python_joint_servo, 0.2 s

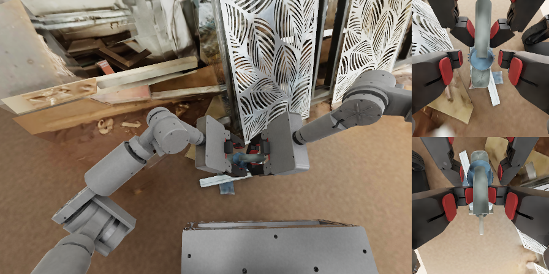R joints -4 100 139 48 -54 49 -39, 418 -15 227, 1 20 -98, 100 -8 0, 19. L joints -124 -80 142 -87 -59 73 42, 424 26 214, -5 -61 -79, -100 8 0, 106. Camera 261 199 941, 35 -2 -94, -2 -100 2
right.servo_j([-0.064, 1.750, 2.422, 0.846, -0.948, 0.854, -0.680])
right.gripper.move(0.019)
left.servo_j([-2.170, -1.398, 2.481, -1.512, -1.030, 1.273, 0.729])
left.gripper.move(0.106)

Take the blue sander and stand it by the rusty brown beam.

right.gripper.move(0.010)
left.servo_j([-2.169, -1.404, 2.484, -1.506, -1.025, 1.268, 0.730])
